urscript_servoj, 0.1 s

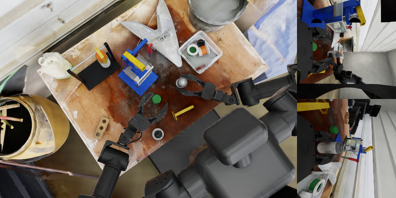R joints 5 -64 61 -123 -15 -16 -33, 325 -80 74, 80 57 -17, 60 -78 18, 50. L joints -20 77 -64 -121 45 -22 -18, 309 56 140, 30 -94 -18, -95 -31 0, 74. Camera 226 175 1210, 10 -7 -99, -57 -82 0
servoj([0.0927, -1.1164, 1.0640, -2.1531, -0.2649, -0.2824, -0.5755]) # right
rq_move(137) # right
servoj([-0.3423, 1.3409, -1.1188, -2.1109, 0.7854, -0.3783, -0.3169]) # left
rq_move(80) # left

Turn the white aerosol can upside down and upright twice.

servoj([0.0858, -1.2127, 1.0487, -2.2204, -0.1748, -0.2044, -0.6139]) # right
rq_move(237) # right
rq_move(77) # left
